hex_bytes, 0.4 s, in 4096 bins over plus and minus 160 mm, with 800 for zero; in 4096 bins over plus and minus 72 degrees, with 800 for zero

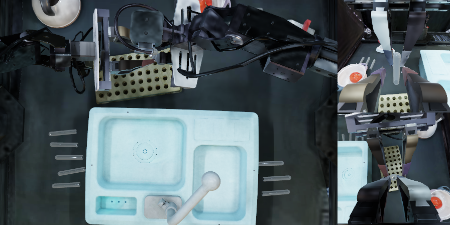R -22 633 139, -55 83 3, 6 1 100, 9. L -38 651 144, 94 34 4, 5 0 -100, 25. Camera 875, 0 100 4, 100 0 0

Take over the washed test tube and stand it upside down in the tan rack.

7FD801806800800800FFF81277A5B08B4819647978
